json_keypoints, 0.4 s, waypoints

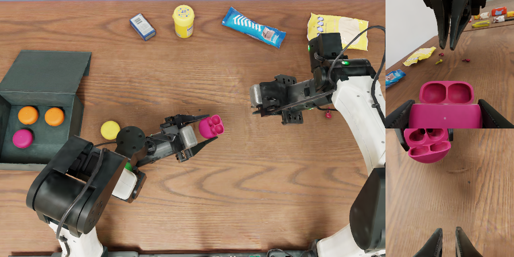R 336 -120 160, 6 68 -73, 97 11 19, 11. L 298 -10 138, 36 -93 -2, -91 -35 -23, 49. Camera 31 31 906, 33 -1 -94, -1 -100 1
{"right": {"points": [328.1, -201.3, 247.9, 320.7, -122.0, 156.8, 350.9, -118.4, 162.7]}, "left": {"points": [254.3, 101.8, 140.6, 266.6, -22.1, 130.3, 329.3, 2.1, 146.0]}}

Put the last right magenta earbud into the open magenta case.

{"right": {"points": [330.3, -270.4, 235.7, 352.9, -186.4, 149.4, 398.0, -207.1, 155.5]}, "left": {"points": [254.3, 101.7, 140.6, 271.6, -20.2, 131.7, 324.2, 0.1, 144.8]}}
